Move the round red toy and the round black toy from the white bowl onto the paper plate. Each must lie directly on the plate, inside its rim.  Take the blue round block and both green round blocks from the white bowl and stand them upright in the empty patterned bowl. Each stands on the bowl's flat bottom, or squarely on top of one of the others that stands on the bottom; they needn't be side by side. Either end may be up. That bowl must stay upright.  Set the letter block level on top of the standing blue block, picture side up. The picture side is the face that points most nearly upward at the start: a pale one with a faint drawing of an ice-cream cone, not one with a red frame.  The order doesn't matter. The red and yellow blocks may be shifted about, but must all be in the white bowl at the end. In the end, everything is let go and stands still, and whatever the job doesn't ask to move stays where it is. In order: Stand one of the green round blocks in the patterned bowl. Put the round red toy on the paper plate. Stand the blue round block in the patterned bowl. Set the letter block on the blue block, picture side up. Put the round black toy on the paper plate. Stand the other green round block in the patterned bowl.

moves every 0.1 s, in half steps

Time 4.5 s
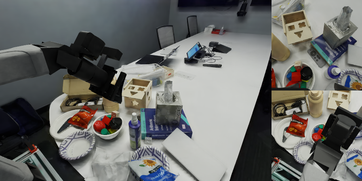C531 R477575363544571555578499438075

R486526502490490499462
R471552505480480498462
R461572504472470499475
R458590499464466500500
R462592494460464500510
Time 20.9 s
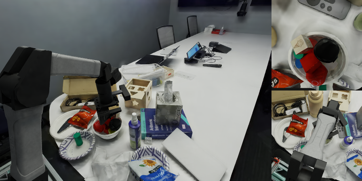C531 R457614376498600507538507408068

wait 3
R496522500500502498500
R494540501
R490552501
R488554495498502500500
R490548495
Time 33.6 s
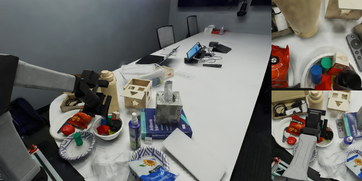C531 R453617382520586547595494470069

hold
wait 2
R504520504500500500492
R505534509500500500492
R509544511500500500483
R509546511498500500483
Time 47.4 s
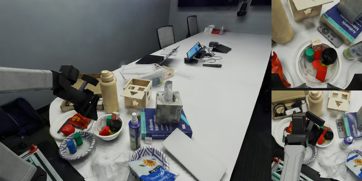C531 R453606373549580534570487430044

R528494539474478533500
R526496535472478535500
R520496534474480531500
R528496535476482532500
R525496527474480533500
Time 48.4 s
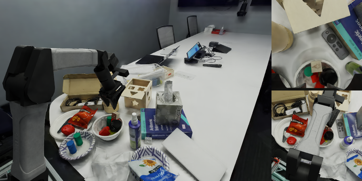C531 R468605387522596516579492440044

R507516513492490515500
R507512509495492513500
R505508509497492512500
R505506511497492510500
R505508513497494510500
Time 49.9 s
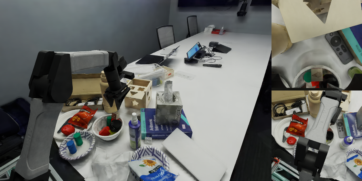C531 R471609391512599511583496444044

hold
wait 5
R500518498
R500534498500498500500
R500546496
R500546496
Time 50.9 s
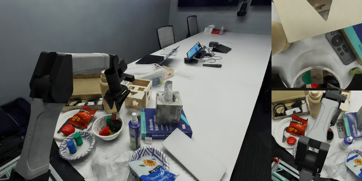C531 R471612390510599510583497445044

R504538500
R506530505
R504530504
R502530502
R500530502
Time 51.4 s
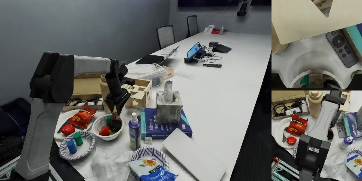C531 R471617390511599510583497445044

R500530502
R498528500
R498522500
R498518500
R498514500
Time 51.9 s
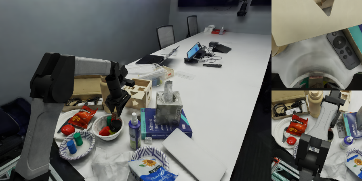C531 R471619390511599511583497445044

R498512500
R498512498
R498510498
R498506498
hold
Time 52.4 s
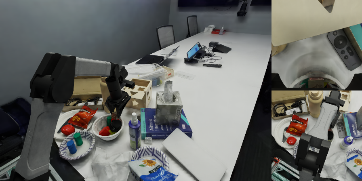C531 R471621390511599510583497445044

hold
hold
hold
R500498500502498502493
R500498500502498502493
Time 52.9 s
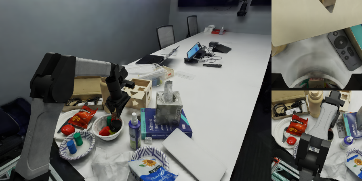C531 R471621390510599511584497445037

R500498500500500500487
R500498500500500500487
R500498500500500500493
R500498500500500500487
R500498500500500500493
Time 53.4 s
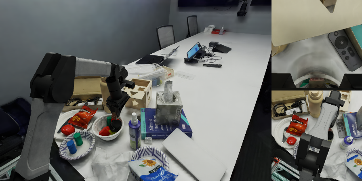C531 R471621390510599511584498446026

R500498500500500500493
R500480500500500500487
R500460498500500500493
R483442486502496500493
R469428474506490499493
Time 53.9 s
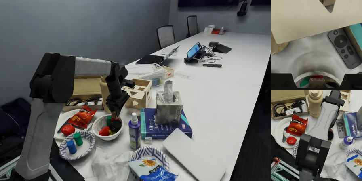C531 R471619389509599510584498446026

R446434456512482499490
R432442442516474500490
R429458452520470500490
R431474464524464499490
R435484471528462499490
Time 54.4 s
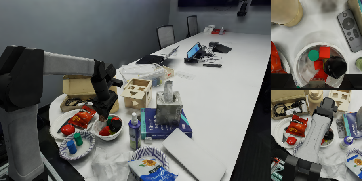C531 R459612376506599516590501457026

R448486482526468497490
R448482482531466495490
R445482484535462494490
R455484487529468495490
R450484482529466495490
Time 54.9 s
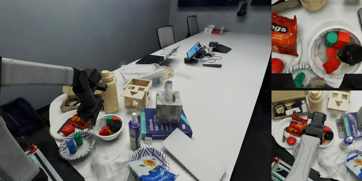C531 R446612366501595530597505478026

R447486484533466493490
R450490481527470493490
R444488474527470493490
R448488480527472493490
R444492474527472493490
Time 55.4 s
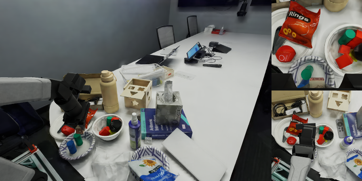C531 R435612358498590543600503497026

R460492484521480496490
R471498491517486496490
R476506495515490496490
R475510491512490497490
R479508492510492497490
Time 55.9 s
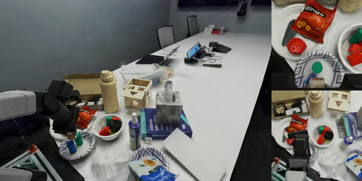C531 R429614353495587548600502507026

R484502496510496497490
R486502500510496497490
R488502499508498497490
R490502499508500497490
R488502497508500497490
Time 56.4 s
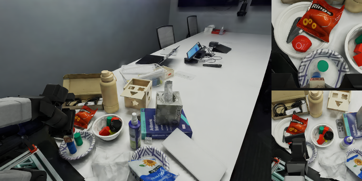C531 R425616351493586550599501512026

R492500499508500497490
R498498502506502497490
R501496506506504497490
R501494506504504498490
R502494504
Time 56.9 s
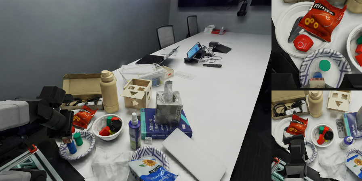C531 R424617351493585551599501512026

R502494504
R502494504
R502496504
hold
hold
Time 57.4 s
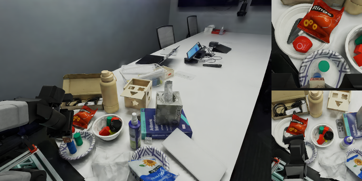C531 R425616351494585553599500511026

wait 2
R498506500
R498512498
R498518498
R500522496
R500520500
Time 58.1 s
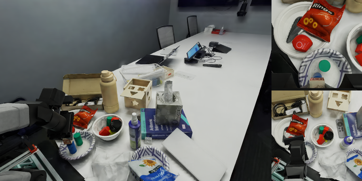C531 R424618351494585553599500511025

R500516502
R500510502
R500508502
R500506500
R500508498
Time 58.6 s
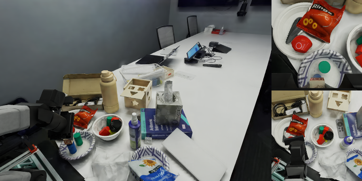C531 R424619352494584554599500511025

R500508496
R500506496
R500504498
hold
hold
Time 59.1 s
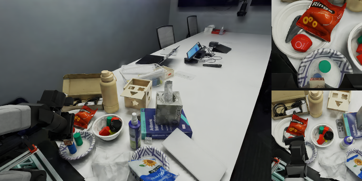C531 R424620351494585553599500511025

hold
hold
R500500500500500500540
R500500500500500500540
R500500500500500500534
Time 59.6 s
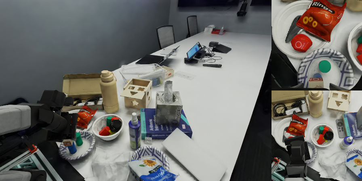C531 R424620351494585553599500511062

R500500500500500500512
hold
hold
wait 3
R500474496
R501448492
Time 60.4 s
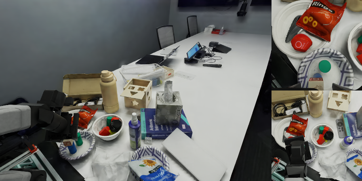C531 R424620351494585552599500511066

R501414490499490490500
R502386496498480482500
R523398507493470473500
R544426507486466466500
R560466504478462463500
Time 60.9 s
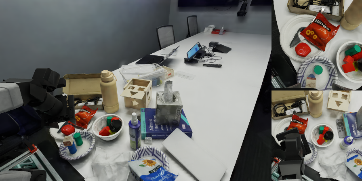C531 R427602355497585553596488524066

R568486503474460461500
R569490511478456463500
R568486519482454464500
R569486528486452464500
R567486529486452464500
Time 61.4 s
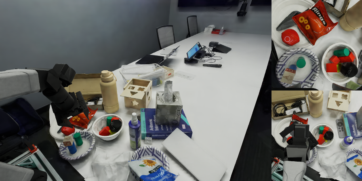C531 R438603358503591542586476546066

R569488532486452464500
R569488532484452466500
R571492534484452466500
R573496536483450468500
R573504536483450470500
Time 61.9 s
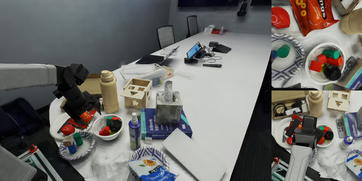C531 R452606363510594532562469572066

R571508536485454472500
R557502534490462477500
R545504533496470481500
R539502532500476484500
R535504530502482486500
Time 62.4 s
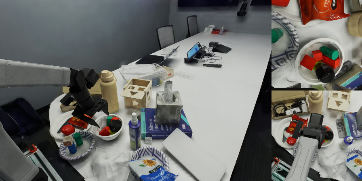C531 R459611366512596527545471584066

R531504528501486488500
R526504523501490490500
R524504519501492492500
R522504516501492492500
R523504515501492492500
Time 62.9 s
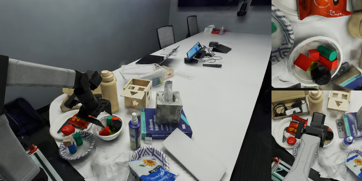C531 R463613368514595527538470587066

R521506514501492494500
R517506510501496494500
R513504507
R510500505
R508500503
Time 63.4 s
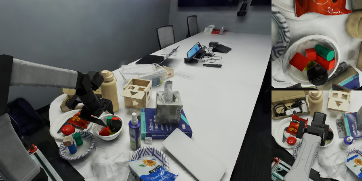C531 R465614370516595528535468588066

R506502501
R506502501
R504502498
R504500498
hold
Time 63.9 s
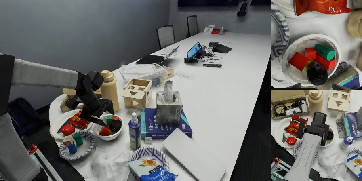C531 R466615370517595527535468588066

hold
hold
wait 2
R510518505
R517532508502502502500
R523544511
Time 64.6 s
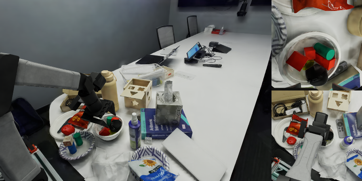C531 R467616371517595527535468588066

R517540508
R511532511
R506522515
R505520513
R503522510
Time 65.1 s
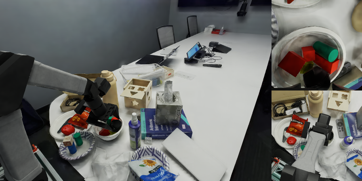C531 R471623371518595527536468588066

R501522508
R501522508
R501520508
R499514506
R496510504
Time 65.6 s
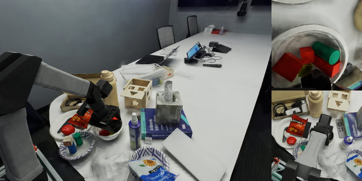C531 R473625372519595527536468588066

R494506503
R492506503
R492506501
R492506501
R492506501
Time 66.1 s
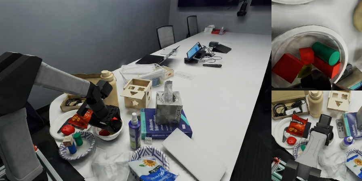C531 R472626372518594527536468588066

R496504502
R498504500
R498502500
hold
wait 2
R502498500500502500492
